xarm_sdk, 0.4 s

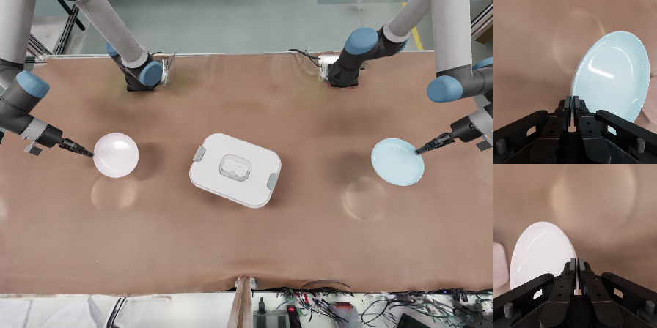R 487 -618 163, 18 48 -86, -30 -80 -52, 3. L 526 660 215, 18 -48 -86, 29 -81 52, 3. Camera 822 27 940, -34 -1 -94, 2 100 -2
right.set_servo_cartesian([487.0, -618.3, 163.1, -148.8, -0.1, -20.4])
right.set_gripper_position(26)
left.set_servo_cartesian([526.2, 660.5, 215.5, 149.0, -0.1, 20.0])
left.set_gripper_position(34)

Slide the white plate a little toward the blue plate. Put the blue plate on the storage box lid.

right.set_servo_cartesian([485.5, -618.3, 126.3, -148.8, 0.1, -20.5])
right.set_gripper_position(0)
left.set_servo_cartesian([526.4, 660.5, 215.6, 149.0, -0.1, 20.0])
left.set_gripper_position(2)
